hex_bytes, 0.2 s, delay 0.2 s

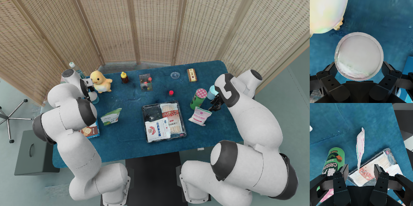R 347 942 396, -34 94 -7, -40 -22 -89, 50. L -502 1110 533, 0 100 -1, 42 -1 -91, 85. Camera 1170, -1 91 40, 100 1 0

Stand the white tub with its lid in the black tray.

80480280580080080069A8457FB81C800800800000
